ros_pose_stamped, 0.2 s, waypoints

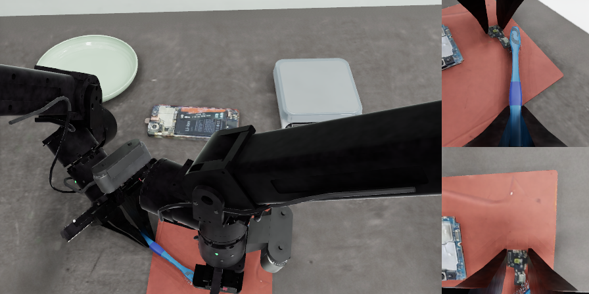R 181 3 15, 0 0 -100, -97 23 0, 19. L 243 108 22, -56 -53 -64, -73 68 7, 10. Camera -75 21 612, 63 -5 -78, -7 -100 0
right_pose: {position: {x: 0.1809, y: 0.0027, z: 0.0148}, orientation: {x: -0.621, y: 0.784, z: 0.000, w: 0.001}}
right_gripper: {position: 0.0185}
left_pose: {position: {x: 0.2427, y: 0.1079, z: 0.0216}, orientation: {x: 0.374, y: -0.824, z: 0.139, w: 0.402}}
left_gripper: {position: 0.0095}

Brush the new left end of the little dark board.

right_pose: {position: {x: 0.1817, y: 0.0059, z: 0.0215}, orientation: {x: -0.620, y: 0.784, z: 0.001, w: 0.000}}
right_gripper: {position: 0.0136}
left_pose: {position: {x: 0.2489, y: 0.1272, z: 0.0352}, orientation: {x: 0.374, y: -0.823, z: 0.142, w: 0.403}}
left_gripper: {position: 0.0000}
